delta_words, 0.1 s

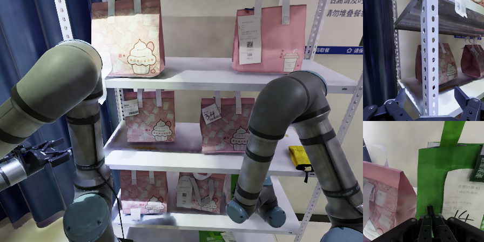R 284 799 800, -20 40 89, 98 0 22, 1. L -422 450 674, 56 0 83, 83 0 -56, 88. Camera 966, 0 47 89, 100 0 0

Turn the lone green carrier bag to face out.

R left 2 down 1 away 2 tipaway 0 close 1 L right 0 tipaway 0
